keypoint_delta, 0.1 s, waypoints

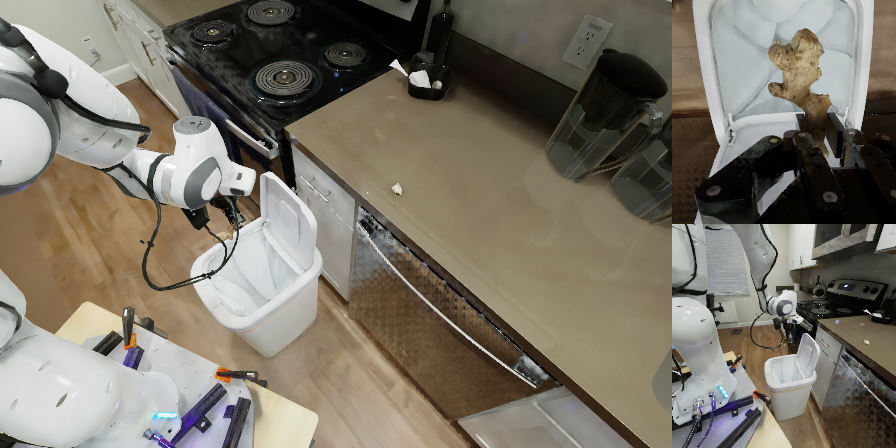R -275 786 528, 0 100 0, -63 0 78, 21. Camera 679, 0 83 56, 100 0 0

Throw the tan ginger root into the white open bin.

R500557513487501516512501484
